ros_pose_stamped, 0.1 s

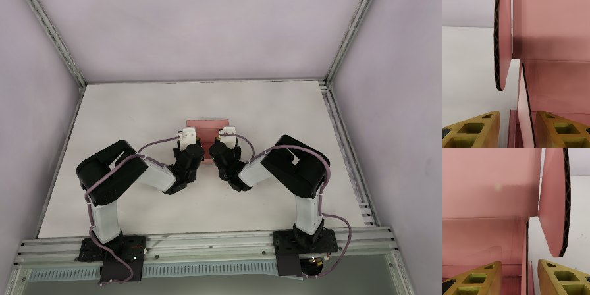R 366 -66 91, 95 -1 -30, -2 -100 -2, 26. L 365 65 90, 95 0 -30, 1 -100 2, 25. Camera -179 -23 900, 53 -3 -85, -4 -100 1
right_pose: {position: {x: 0.3665, y: -0.0663, z: 0.0905}, orientation: {x: -0.807, y: 0.013, z: -0.590, w: 0.001}}
right_gripper: {position: 0.0255}
left_pose: {position: {x: 0.3647, y: 0.0650, z: 0.0904}, orientation: {x: 0.806, y: 0.009, z: 0.592, w: 0.006}}
left_gripper: {position: 0.0253}

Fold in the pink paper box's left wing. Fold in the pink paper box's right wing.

right_gripper: {position: 0.0257}
left_gripper: {position: 0.0171}
